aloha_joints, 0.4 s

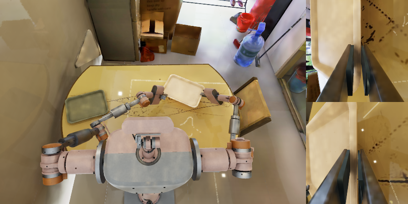R joints 118 -65 -83 -74 54 74 23, 601 -424 51, 60 42 -68, -34 -63 -70, 8. L joints -124 -105 151 -62 -21 42 68, 596 -136 53, 40 -65 -65, -62 33 -71, 8. Camera -193 -1 1250, 52 -3 -85, -2 -100 2
[-2.168, -1.824, 2.627, -1.078, -0.374, 0.729, 1.188, 0.10, 2.063, -1.126, -1.449, -1.288, 0.948, 1.284, 0.403, 0.10]

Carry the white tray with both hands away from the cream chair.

[-2.168, -1.807, 2.628, -1.108, -0.384, 0.742, 1.191, 0.00, 2.050, -1.131, -1.451, -1.324, 0.935, 1.281, 0.426, 0.00]
